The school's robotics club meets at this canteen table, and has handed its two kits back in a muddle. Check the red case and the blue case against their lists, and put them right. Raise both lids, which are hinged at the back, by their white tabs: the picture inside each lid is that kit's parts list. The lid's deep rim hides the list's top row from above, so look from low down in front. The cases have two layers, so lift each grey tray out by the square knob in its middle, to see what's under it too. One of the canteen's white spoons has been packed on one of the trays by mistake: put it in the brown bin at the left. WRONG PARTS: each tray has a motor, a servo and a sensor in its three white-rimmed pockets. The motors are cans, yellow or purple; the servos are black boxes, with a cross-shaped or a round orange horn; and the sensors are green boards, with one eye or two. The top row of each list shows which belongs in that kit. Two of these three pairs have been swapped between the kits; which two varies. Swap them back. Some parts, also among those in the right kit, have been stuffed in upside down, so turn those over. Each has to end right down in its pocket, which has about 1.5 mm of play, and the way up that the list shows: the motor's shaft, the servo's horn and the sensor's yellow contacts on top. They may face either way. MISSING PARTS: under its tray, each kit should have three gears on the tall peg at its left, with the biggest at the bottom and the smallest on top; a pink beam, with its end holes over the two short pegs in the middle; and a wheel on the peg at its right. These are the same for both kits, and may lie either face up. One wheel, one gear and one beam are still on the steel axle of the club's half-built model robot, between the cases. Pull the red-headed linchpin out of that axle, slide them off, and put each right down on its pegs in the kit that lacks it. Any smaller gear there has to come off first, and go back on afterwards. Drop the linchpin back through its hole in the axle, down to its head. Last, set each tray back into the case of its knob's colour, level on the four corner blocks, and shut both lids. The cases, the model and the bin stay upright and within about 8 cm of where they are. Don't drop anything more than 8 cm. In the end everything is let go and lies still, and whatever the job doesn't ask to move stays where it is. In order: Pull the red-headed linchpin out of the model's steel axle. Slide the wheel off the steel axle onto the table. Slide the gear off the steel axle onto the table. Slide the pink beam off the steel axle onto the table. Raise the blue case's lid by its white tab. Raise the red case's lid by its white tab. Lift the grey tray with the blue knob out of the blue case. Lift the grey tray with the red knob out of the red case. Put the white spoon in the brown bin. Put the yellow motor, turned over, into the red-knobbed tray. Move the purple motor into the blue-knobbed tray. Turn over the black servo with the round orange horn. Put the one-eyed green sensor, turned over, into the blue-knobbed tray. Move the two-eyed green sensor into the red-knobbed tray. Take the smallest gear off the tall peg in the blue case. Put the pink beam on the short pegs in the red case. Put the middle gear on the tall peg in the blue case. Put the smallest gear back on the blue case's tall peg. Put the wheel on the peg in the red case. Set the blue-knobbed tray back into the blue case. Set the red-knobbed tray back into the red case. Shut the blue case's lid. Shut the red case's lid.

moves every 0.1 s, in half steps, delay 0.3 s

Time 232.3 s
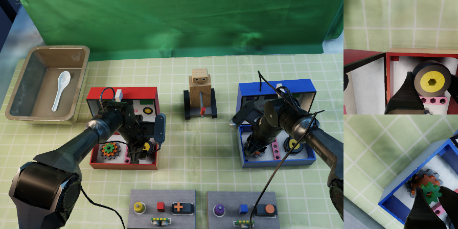C561 R545706336493599508568499573032 L461708335511599501496502400054

hold
hold
hold
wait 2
R500506500 L500508500
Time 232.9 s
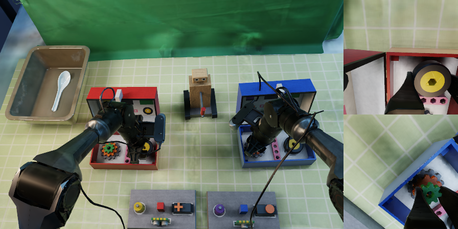C561 R544707336493599508568499573032 L461709335511599501496502400054

R500512500 L500518500
R500510500 L500522500
R500506500 L500524500
L501514503
L501506503
R500502500500500500514 L501502503500500500514
R500502500500500500510 L499500502500500500510
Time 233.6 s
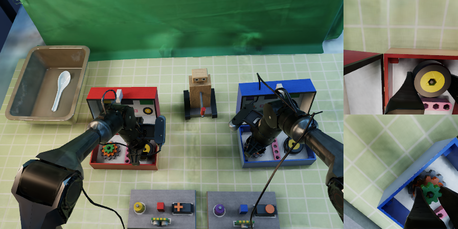C561 R544708336493599508568499573032 L461712335511599501496501400054

R500500500500500500507 L499500502500500500508
hold
hold
hold
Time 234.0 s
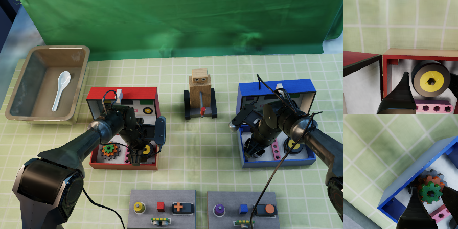C561 R545709335493599507568500573042 L461712335511599501496501400064

R501478503 L501476503
R501458503 L499454502
R496436489504506500500 L501424498
R493420477506514501500 L503402497503496499500
R487428455512526503500 L507418484505482498500
R482446433513534506500 L507442470506468496500
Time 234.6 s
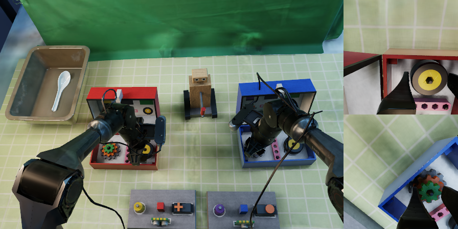C561 R545706335493599507568500573042 L461709334512599499495500400064

R488468444509528504500 L506468472505472498500
R486476448512530503500 L508478468505468498494
R483476444515532505500 L511480466506464496494
R488478458514528504500 L508482477508470497500
